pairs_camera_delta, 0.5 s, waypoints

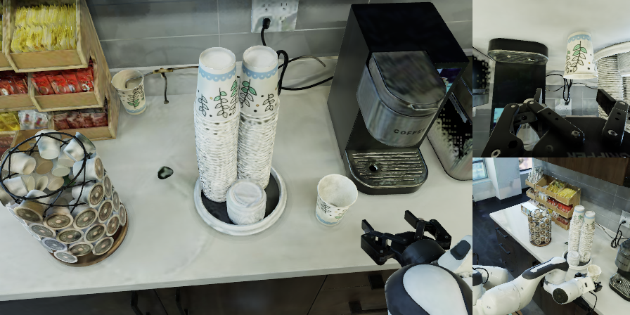R 299 123 776, -18 -42 89, -98 18 -12, 88. Camera 850, -1 -60 -80

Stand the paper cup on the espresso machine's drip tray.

position x=-37 y=+61 z=+66 rotation rx=+4.6 ry=-4.7 rz=-3.4
